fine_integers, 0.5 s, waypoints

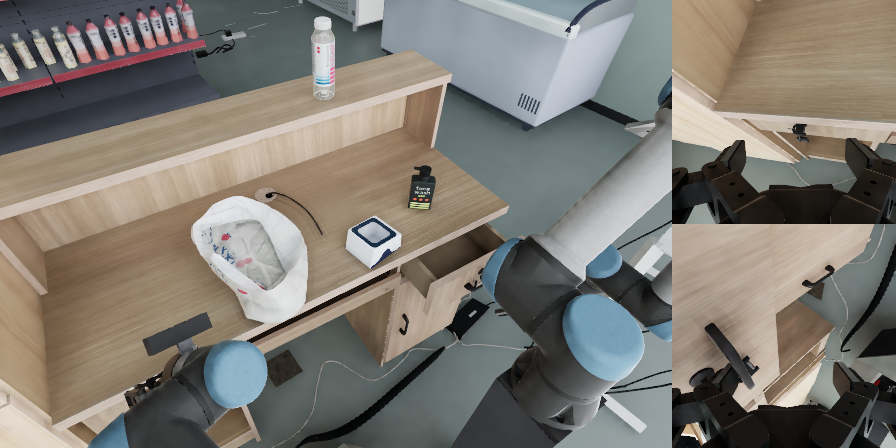R 253 -480 -115, 54 67 -51, -68 0 -73, 85. L 339 285 100, 57 37 -73, 22 -93 -30, 85. Camera -66 184 777, 60 -35 -71, -51 -86 0
25257,-48036,-11530,-17082,12241,-698,8490,33901,28504,9958,-26230,-1534,-8925,8482

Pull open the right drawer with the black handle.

22044,-48133,-11459,-17141,12243,-681,8500,33900,28511,9954,-26242,-1514,-8907,8500
